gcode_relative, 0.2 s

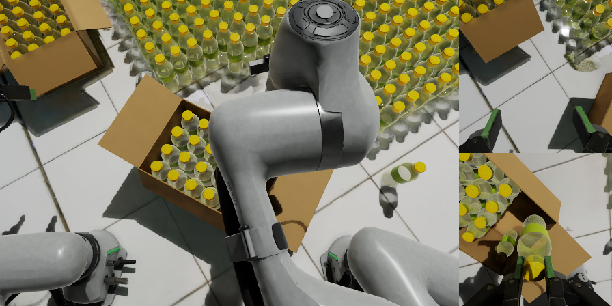R 256 -129 346, -4 0 -100, 30 -96 -1, 30. L 343 445 370, 44 -2 -90, 3 -100 4, 90. Camera 57 -47 925, 28 3 -96, 2 -100 -3

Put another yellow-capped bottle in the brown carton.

T1 G91 G1 X1.5 Y-5.4 Z-29.4 A0.1 B-0.1 C0.1 S0.0
